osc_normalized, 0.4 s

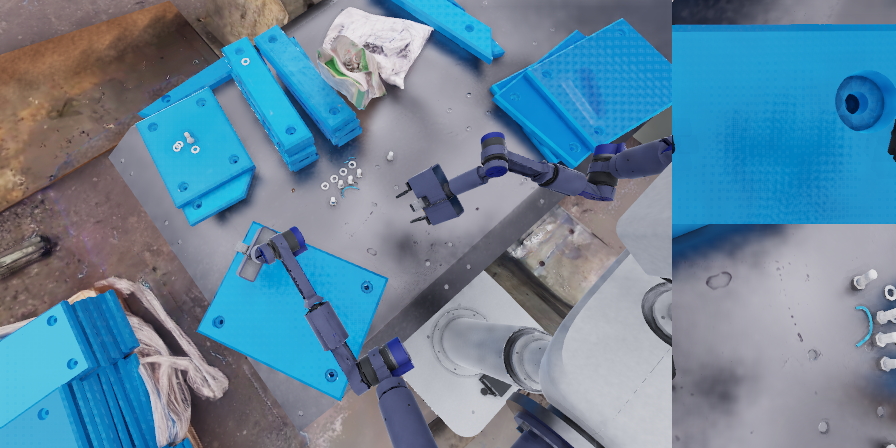R 401 -62 233, 32 48 -82, 95 -19 26, 80. L 625 375 171, 35 17 -92, 41 -91 -1, 79. Camera 326 287 1196, 18 -16 -97, -67 -74 -1

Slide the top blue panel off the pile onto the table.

[-0.073, 0.670, -0.161, -0.188, 0.219, 0.486, -0.88, -0.007, -0.014, -0.017, -0.009, 0.008, 0.003, -0.90]
